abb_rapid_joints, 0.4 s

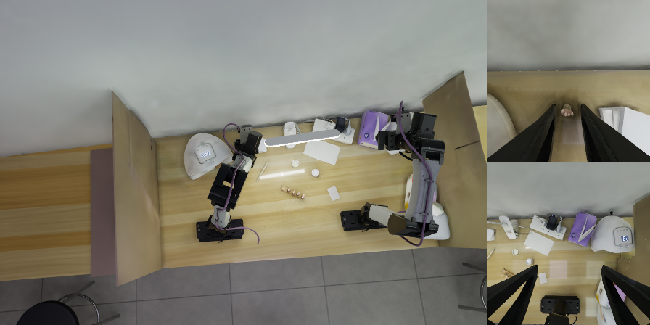R joints -12 75 90 -79 -5 -11, 276 -350 305, 44 0 -90, 1 -100 0, 90. L joints -26 108 48 4 -17 -23, 384 174 18, 60 3 -80, 4 -100 -1, 34. Camera -39 212 1423, 22 -2 -97, -7 -100 0
T_ROB_R: MoveAbsJ [-12.0,75.4,89.9,-79.1,-5.4,-11.4], vmax, fine, tool0;
T_ROB_R: g_MoveTo 89.6;
T_ROB_L: MoveAbsJ [-26.4,108.3,47.7,4.1,-16.9,-23.1], vmax, fine, tool0;
T_ROB_L: g_MoveTo 33.6;

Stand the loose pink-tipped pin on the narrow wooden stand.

T_ROB_L: MoveAbsJ [-26.2,107.8,47.6,3.7,-16.9,-23.0], vmax, fine, tool0;
T_ROB_L: g_MoveTo 20.3;
